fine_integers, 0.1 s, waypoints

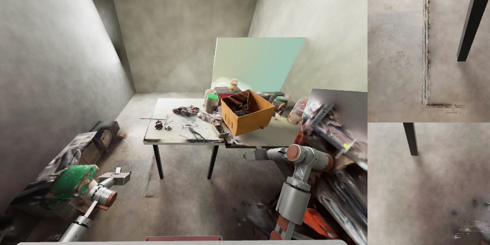R 516 -406 200, 58 -1 -82, -2 -100 0, 84. L 549 421 -15, 75 1 -66, -1 -100 -3, 84. Base. Camera 58 -2 801, 80 0 -61, -1 -100 0
51605,-40580,20045,29885,-237,9516,8400,54924,42089,-1492,-28445,304,-12877,8400,0,0,0

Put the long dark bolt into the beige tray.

51616,-40648,19982,29883,-248,9509,8400,54864,42062,-1548,-28463,299,-12866,8400,1278,729,26
